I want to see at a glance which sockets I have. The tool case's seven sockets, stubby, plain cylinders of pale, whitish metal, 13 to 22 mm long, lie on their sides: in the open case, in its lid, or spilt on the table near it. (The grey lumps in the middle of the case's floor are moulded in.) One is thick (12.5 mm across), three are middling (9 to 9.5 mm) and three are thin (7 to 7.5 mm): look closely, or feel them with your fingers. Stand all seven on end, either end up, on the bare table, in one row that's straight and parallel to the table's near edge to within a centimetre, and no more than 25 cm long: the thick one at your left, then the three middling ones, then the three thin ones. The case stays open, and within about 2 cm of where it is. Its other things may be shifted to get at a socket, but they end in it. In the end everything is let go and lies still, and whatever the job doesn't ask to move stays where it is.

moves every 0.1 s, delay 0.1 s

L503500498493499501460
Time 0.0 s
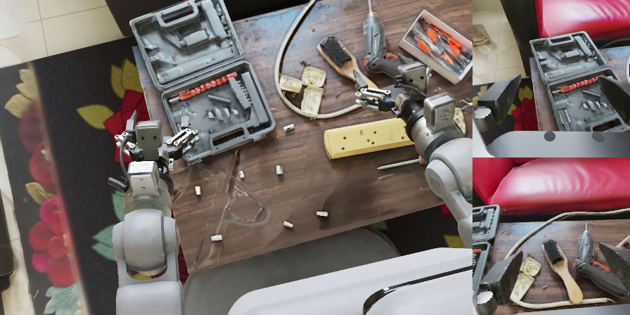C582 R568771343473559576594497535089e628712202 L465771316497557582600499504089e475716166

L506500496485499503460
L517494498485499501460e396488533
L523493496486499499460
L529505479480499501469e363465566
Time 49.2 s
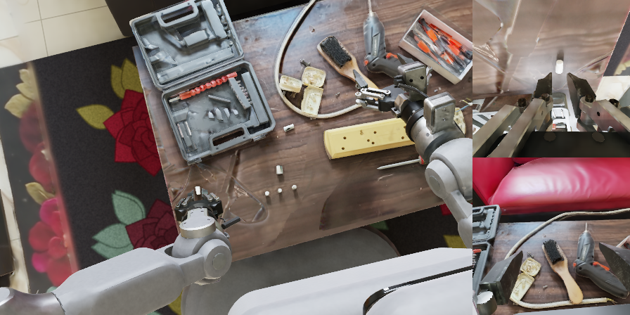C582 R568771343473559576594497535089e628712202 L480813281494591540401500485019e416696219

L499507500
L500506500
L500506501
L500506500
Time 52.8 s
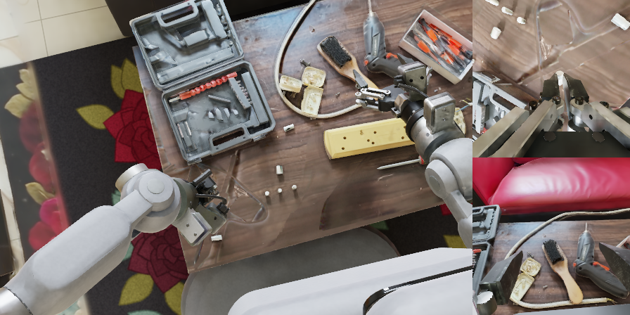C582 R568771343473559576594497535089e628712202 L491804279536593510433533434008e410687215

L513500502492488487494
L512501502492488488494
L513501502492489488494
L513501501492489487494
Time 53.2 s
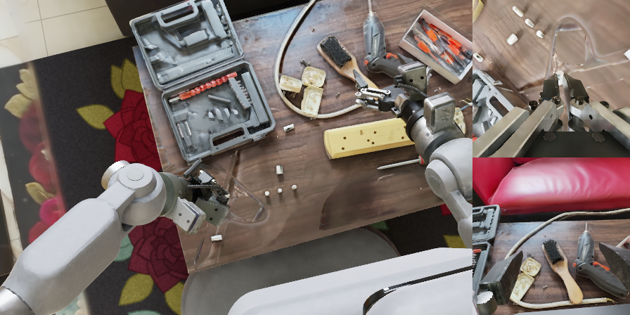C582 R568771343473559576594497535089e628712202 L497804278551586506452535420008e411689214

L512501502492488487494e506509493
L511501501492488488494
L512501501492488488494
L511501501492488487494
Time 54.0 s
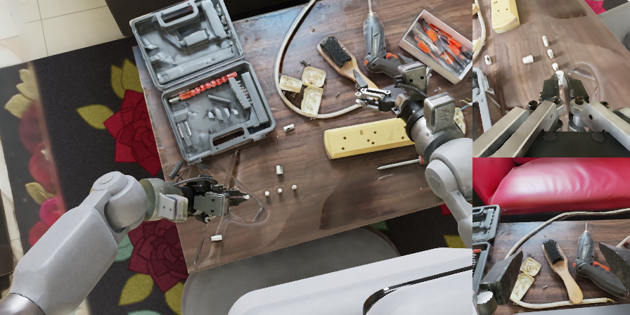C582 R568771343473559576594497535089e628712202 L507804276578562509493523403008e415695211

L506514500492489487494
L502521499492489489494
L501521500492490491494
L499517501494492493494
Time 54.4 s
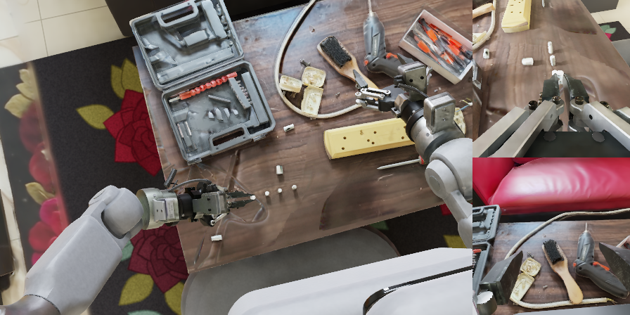C582 R568771343473559576594497535089e628712202 L511808276586549515511512401008e420702211

L499513502495494494494
L499511501496494494494
L499509501497495496494e513512495
L499509500498498498494e511510495
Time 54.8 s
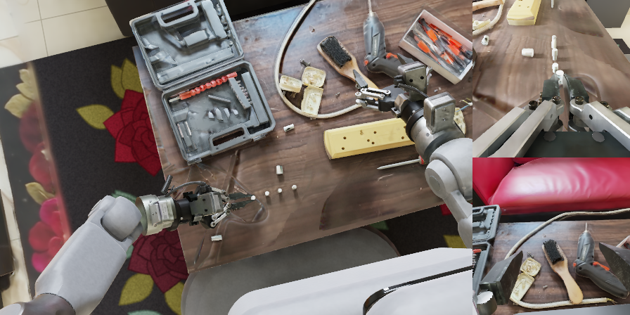C582 R568771343473559576594497535089e628712202 L511813276589542520520503402008e425707212

L500507503
L500506504
L499505502
L500504502
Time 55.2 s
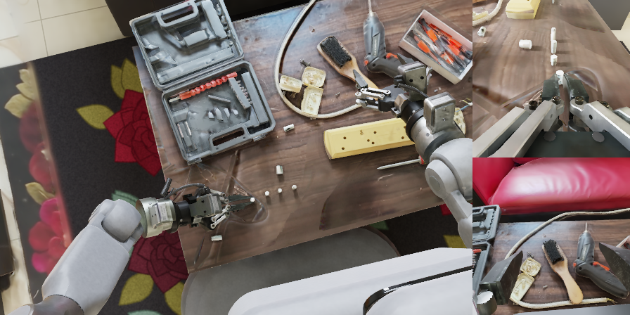C582 R568771343473559576594497535089e628712202 L511816276589541520521502402008e428709211

L500503503
L499503502
L498502501e503502496
L498502501
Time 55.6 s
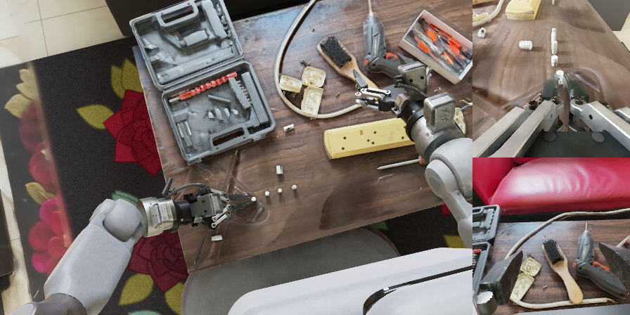C582 R568771343473559576594497535089e628712202 L511816276589540520521502402008e429710211

L498502501
L499502501
L499502501
L499502500
L499502500500500501516
L499502500500500501516
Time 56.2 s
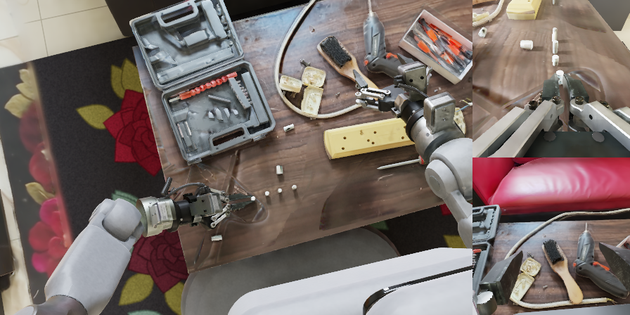C582 R568771343473559576594497535089e628712202 L511816276589540521521502402009e430710210

L499502500500500501513
L500500500500500500505
hold
hold
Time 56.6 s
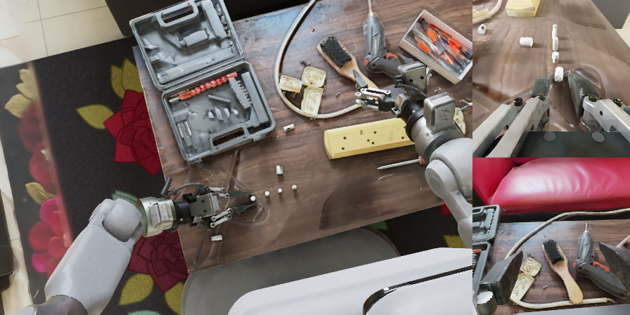C582 R568771343473559576594497535089e628712202 L511817276589541520521502402023e430710210

hold
L501494501
L501489501
L500483501502502502500
L500480501504505505500
L502476502508509508500
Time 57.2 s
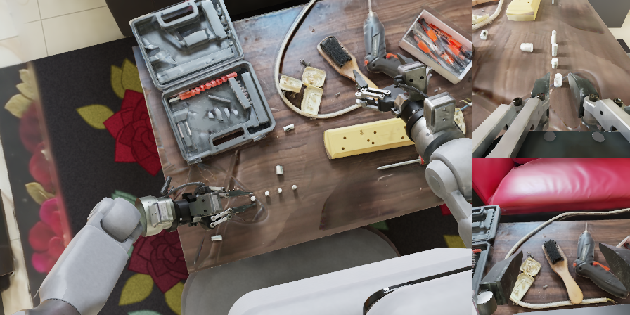C582 R568771343473559576594497535089e628712202 L510813276588544519519504402023e427708209

L504473504510511510500e484484493
L506478506510512510500e488488497
L507484507510512510500
L506492506510512511500
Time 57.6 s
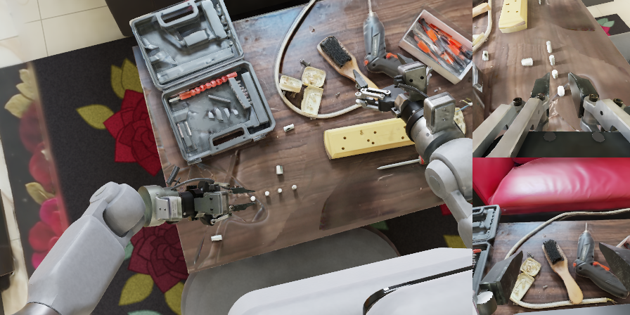C582 R568771343473559576594497535089e628712202 L511806277582556511500519402023e421702207

L506495505510512511500
L507496504510512511500
L507496505510512511500
L508496506509512511500
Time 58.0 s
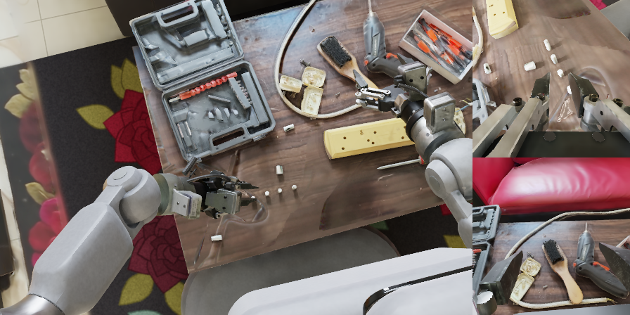C582 R568771343473559576594497535089e628712202 L512806279574567507482529406023e420701210

L509497506509512511500
L511496507510512511500
L511496506509512511500
L511496506509512510500
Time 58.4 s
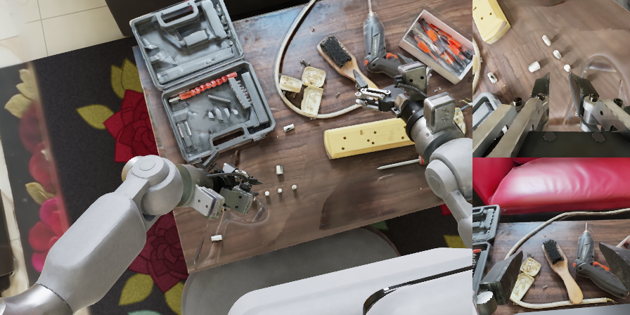C582 R568771343473559576594497535089e628712202 L513806281562578505462536415023e420701214

L512496507510512510500
L510497506509512511500
L512496505509513511500
L511496506509513511500
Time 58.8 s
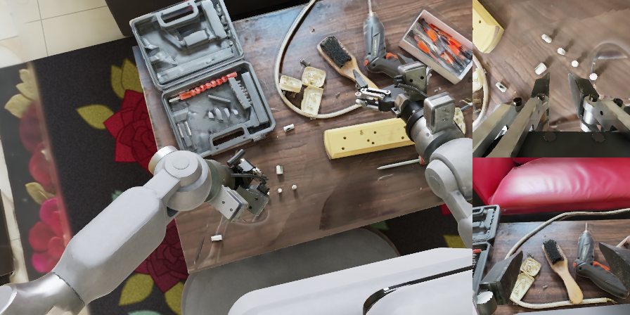C582 R568771343473559576594497535089e628712202 L516806285547588507440538430023e423703220

L512497505509512511500
L511498506509512511500
L511498505509513511500
L510498505509512511500
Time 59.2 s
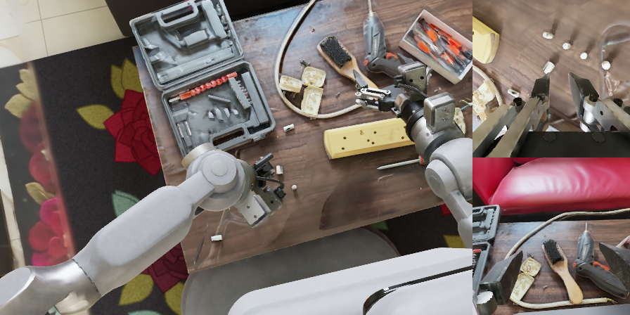C582 R568771343473559576594497535089e628712202 L518805287535593511425535444023e426706225

L510498504509512511500
L509498503509513511500
L509499503509513511500
L508499503509512511500e513508510
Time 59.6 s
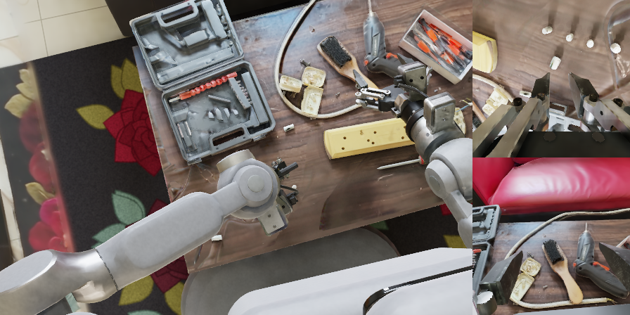C582 R568771343473559576594497535089e628712202 L520805290521596519411527463023e430708231

L508500502509512511500
L507505500508512511500
L507511498508512511500
L503513500507510510500
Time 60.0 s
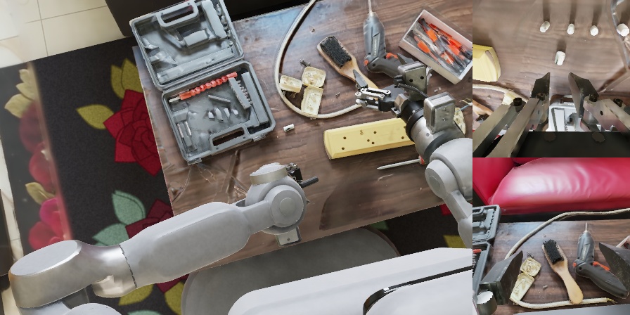C582 R568771343473559576594497535089e628712202 L523806292509595531403515483023e436711235

L502513498505508508500
L500511500504506506500
L500509500503505505500
L500506500502504504500
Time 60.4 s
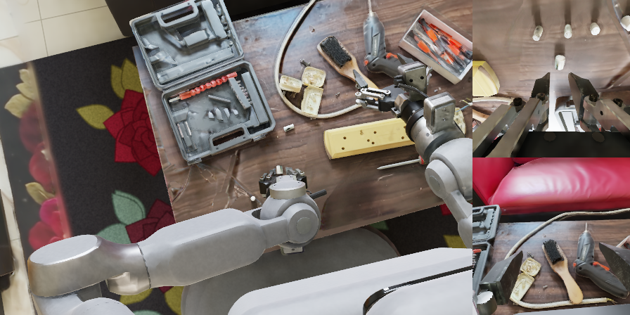C582 R568771343473559576594497535089e628712202 L523810292504593536401507491023e440713237

L501506500503505504500
L500507501504505505500
L500508499503505505500
L501504498502503503500
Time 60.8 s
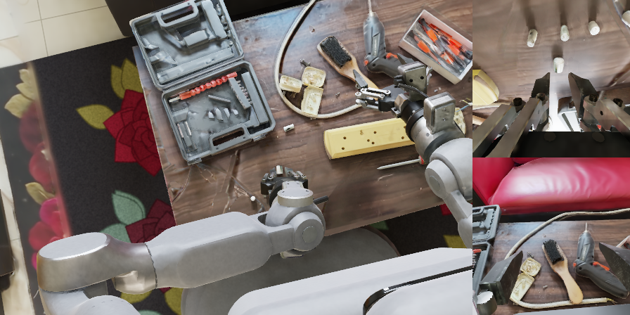C582 R568771343473559576594497535089e628712202 L524812293500592540400501498023e442714238

L500502498
hold
hold
hold
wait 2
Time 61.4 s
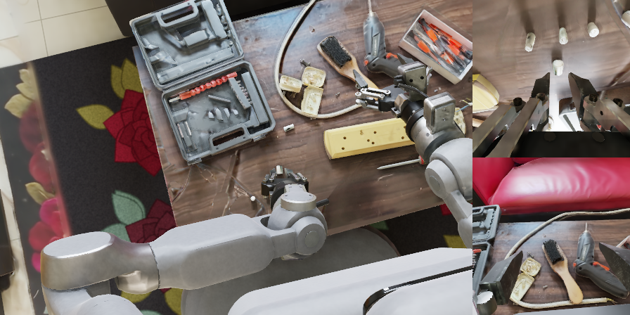C582 R568771343473559576594497535089e628712202 L523813293499591541400500499023e443714238

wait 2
L500503500
L501506501
L500507500
L500507500
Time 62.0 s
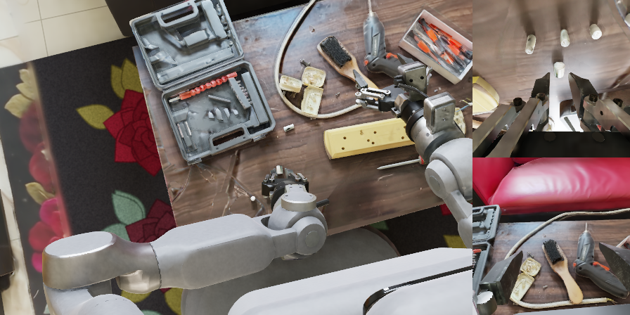C582 R568771343473559576594497535089e628712202 L524814293499591541400500500023e443715239

L500507499
L500506499
L500506499
L500505500
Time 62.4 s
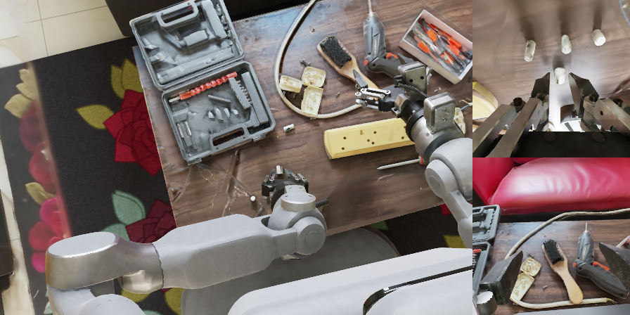C582 R568771343473559576594497535089e628712202 L524817293499591541400500500023e444715238

L500504500
L500503499
L499502499
L499502498
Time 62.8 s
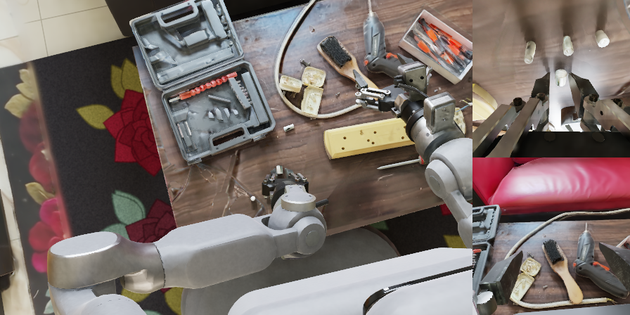C582 R568771343473559576594497535089e628712202 L524817293500591542400500500023e445715238

L499502498
L499502498
L499502498
L499502498
L499502498
L499502498
L499501498499500500493
L499501498499500500493
L499501498499500500479
L498501499500500500483
L499500500500500500490
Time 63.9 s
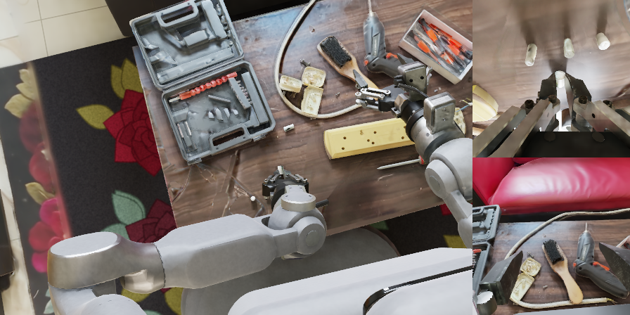C582 R568771343473559576594497535089e628712202 L524818293500591541400500500012e445715238

L499500500500500500490
L499500500500500500490
L499495500
L499489500
L501482501499497497490
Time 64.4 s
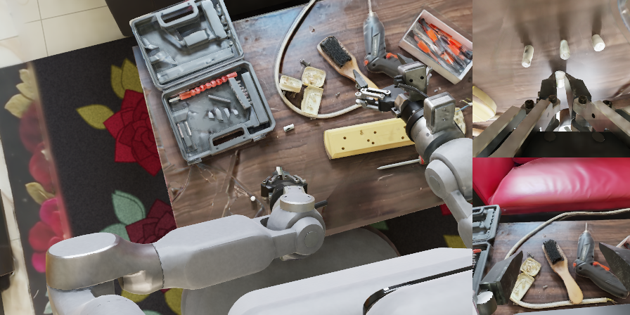C582 R568771343473559576594497535089e628712202 L523817292499591541400499500012e444715238

L503478504499495494490
L501471506499490490490
L500467505498487487490
L500473504497486485490
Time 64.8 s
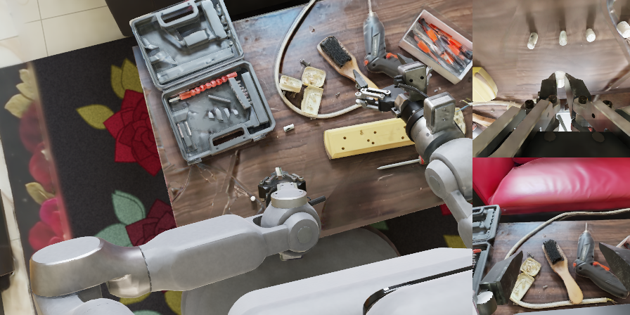C582 R568771343473559576594497535089e628712202 L522808291505593537401510487012e438713235

L500483502497487485490
L496491501497487486490
L494495500496486487490
L492496500496486487490
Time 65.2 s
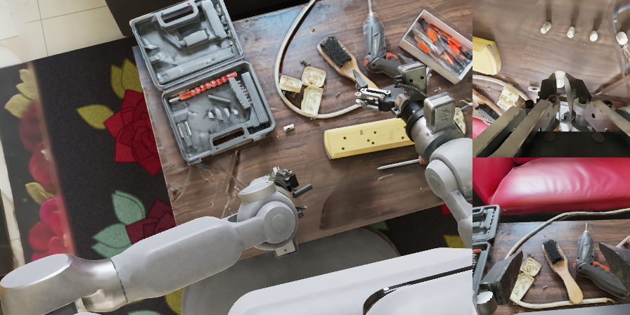C582 R568771343473559576594497535089e628712202 L521805290516593534408526470012e431709228

L492496500497486486490
L490497498497486486490
L490498498497486487490
L488497498497486487490
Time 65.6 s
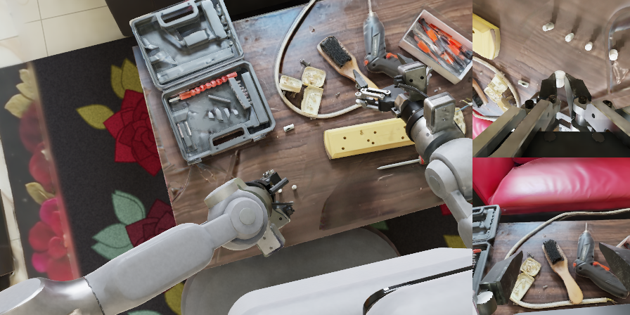C582 R568771343473559576594497535089e628712202 L518805288527591532422541452012e425706220

L488497498496487487490
L486498497496487487490
L487498498497486487490
L484500496496486488490
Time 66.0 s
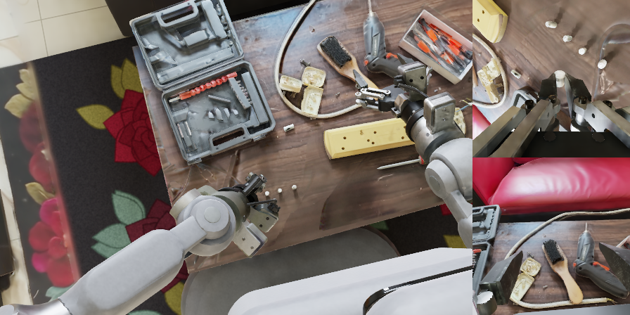C582 R568771343473559576594497535089e628712202 L514804285539586533442550436012e420701211

L485499496496486487490
L484499497497486487490
L483500495497487488490
L483501495496487488490
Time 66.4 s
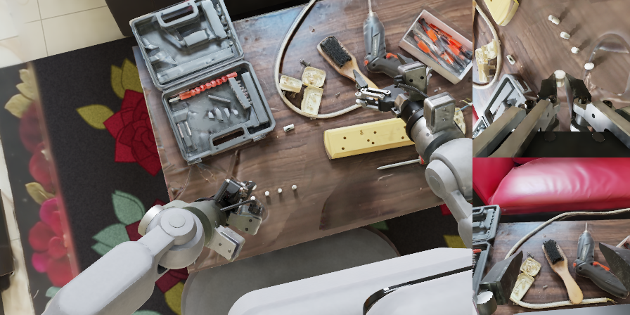C582 R568771343473559576594497535089e628712202 L509804282548580536466555424012e416696202

L483500495496486488490
L483500496496486488490
L484501494496487487490
L484501496496487487490
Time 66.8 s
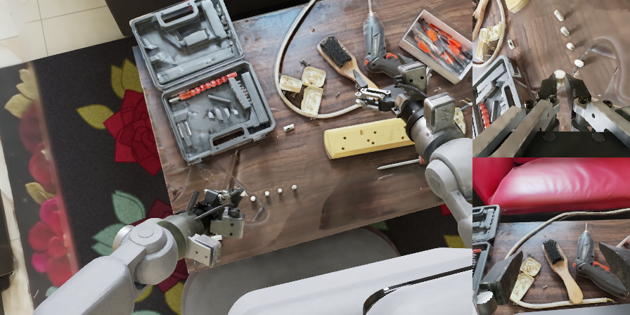C582 R568771343473559576594497535089e628712202 L503804279555572541492554416012e414691196

L483502495496486488490
L484501496496486488490e502496485
L485501494496487488490
L484501496496487488490
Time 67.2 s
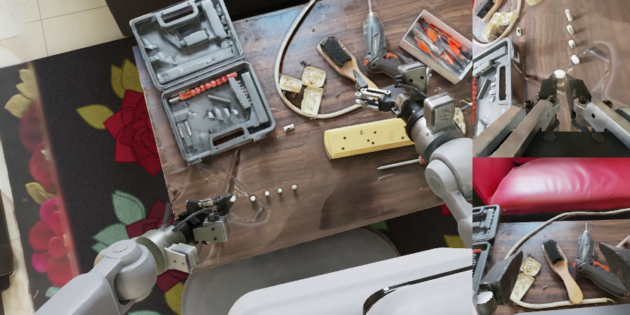C582 R568771343473559576594497535089e628712202 L498804276560564548518547414012e414689191

L485502496496486488490
L486502496496486488490
L488502495496487488490
L489502497496487488490
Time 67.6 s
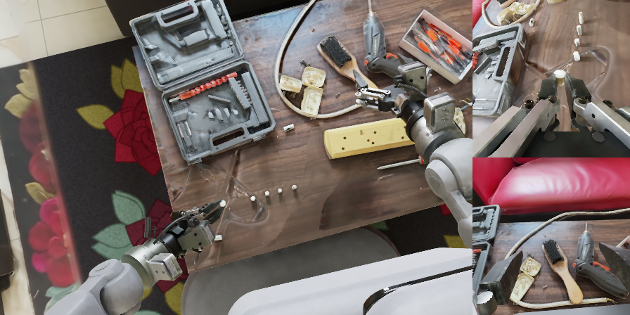C582 R568771343473559576594497535089e628712202 L494804274561556556543536417012e414688187

L491502498496486487490
L494507499496486487490
L494513498496487487490
L495518499497488488490
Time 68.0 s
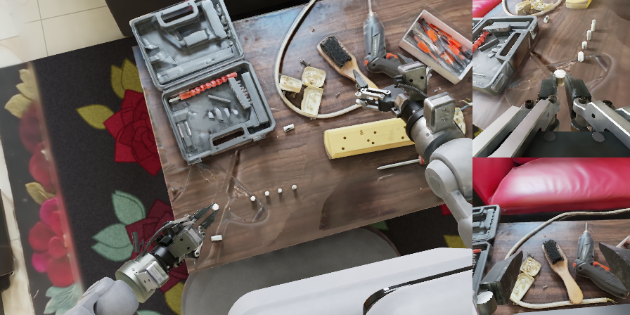C582 R568771343473559576594497535089e628712202 L491805272560548564563520425012e417690185

L495520499497489490490
L496516500497491493490
L497513500497493494490
L499510501498493494490e516513493
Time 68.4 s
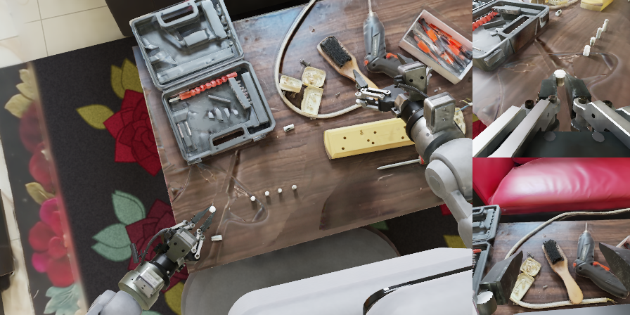C582 R568771343473559576594497535089e628712202 L489812271556543571576507436012e423697183

L501508502499495495490e515512492
L500506503500497498490
L498506504
L500506503
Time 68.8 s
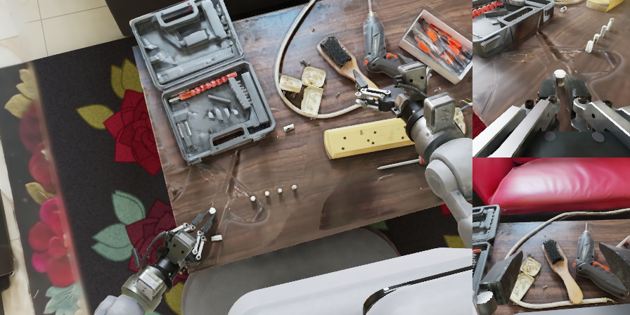C582 R568771343473559576594497535089e628712202 L489815271555542572579502439012e427700182

L501505504
L500504505
L500503504e508505496
L500502502e507504495
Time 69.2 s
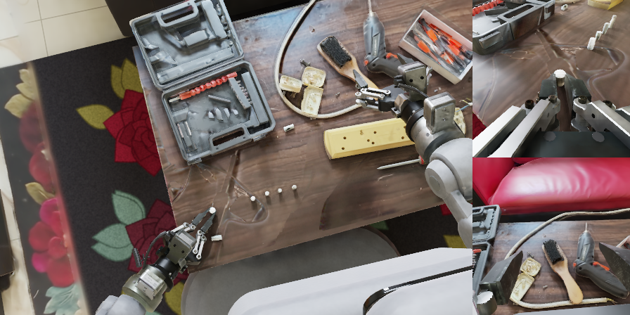C582 R568771343473559576594497535089e628712202 L489816272555541573579503439012e428702182

L499502501
L499502501
L499502501
L499502501
L500502501
L500502501
L500502501499500500515
L500502501499500500515
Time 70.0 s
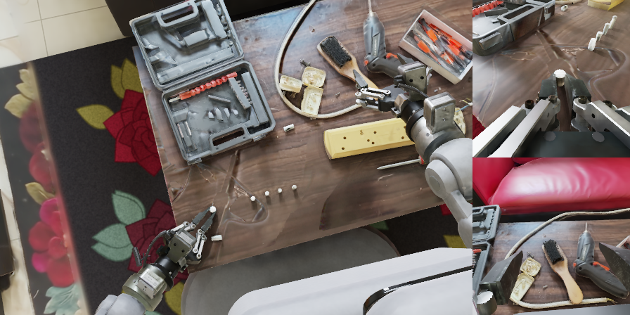C582 R568771343473559576594497535089e628712202 L489816272555541573579503439012e429702181

L500502501500500500513
L500499503501500500505
L500499503
L500498503
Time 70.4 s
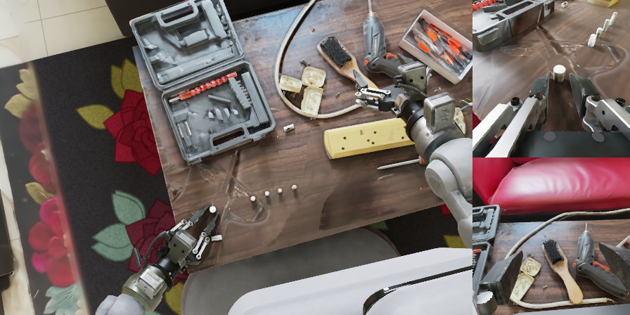C582 R568771343473559576594497535089e628712202 L489817271555542573579502439026e430702181

L501498502
hold
L499495500
L499490500
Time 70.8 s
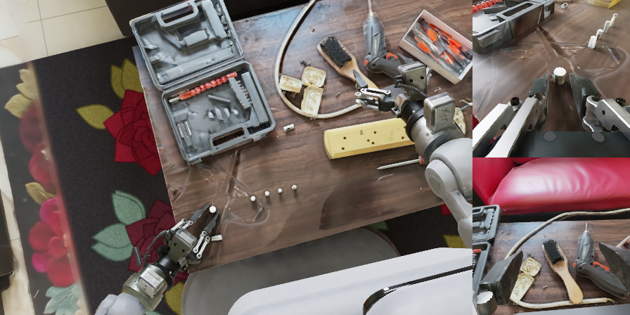C582 R568771343473559576594497535089e628712202 L489816272555541573579503439026e429701180

L499484499497497498500
L501481498494494496500
L503477497492491494494e493481481
L504475496489488493494e493479480
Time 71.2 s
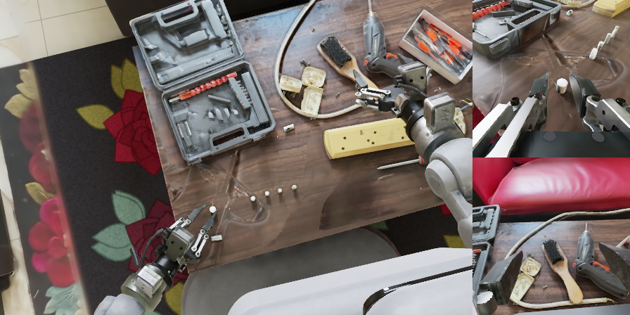C582 R568771343473559576594497535089e628712202 L488811272552544574583497444025e426697178

L504481495488487492500
L505486495488487492500
L504494494488487492500
L504496493488487492500
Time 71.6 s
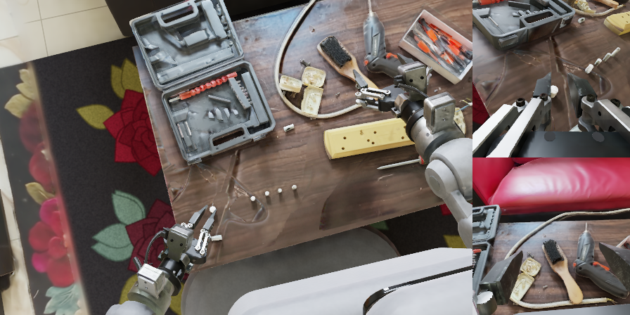C582 R568771343473559576594497535089e628712202 L489805271542552574591480463020e424691172

L503498492488487492500
L503498492488487492500
L502498491487487493500
L502498491487487493500
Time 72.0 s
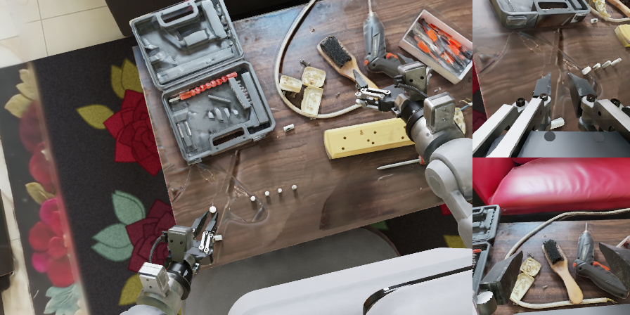C582 R568771343473559576594497535089e628712202 L489805268533563571593464489020e424689169

L503497491488487492500
L503498491488487492500
L502498491488487492500
L502497491488487492500e506497489
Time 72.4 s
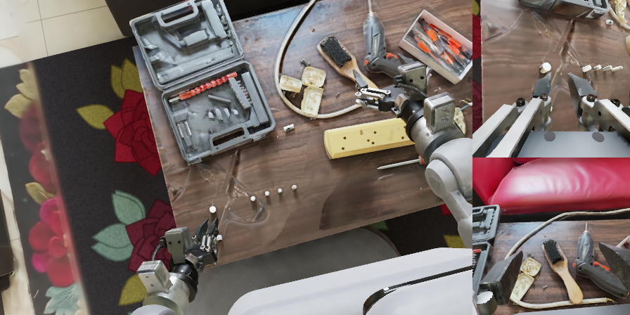C582 R568771343473559576594497535089e628712202 L489805264527571565588454514020e425687167

L502498491488487493500e507498489
L503498492488486492500
L504498492488487492500
L503498492488487493500
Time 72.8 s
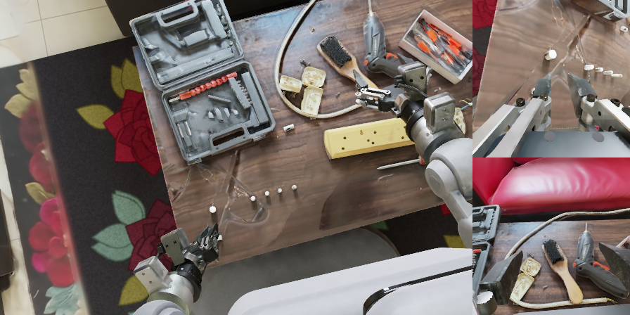C582 R568771343473559576594497535089e628712202 L489805261523579557579450536020e427687164

L503498493488487492500
L503498493488487492500
L501498494488487493500
L502498494488486492500
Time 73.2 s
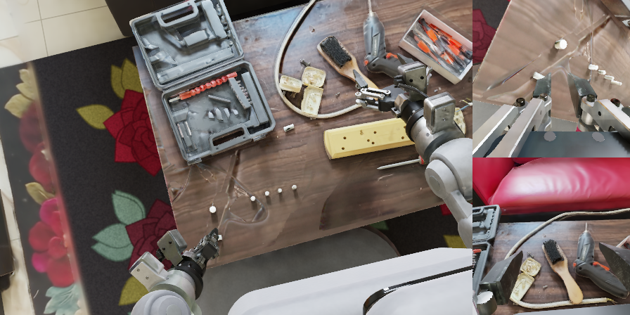C582 R568771343473559576594497535089e628712202 L490805258522586546564451559020e429687162

L502498495488486492500
L501499496488487493500
L501498498488487493500
L500498500488487493500e514511497
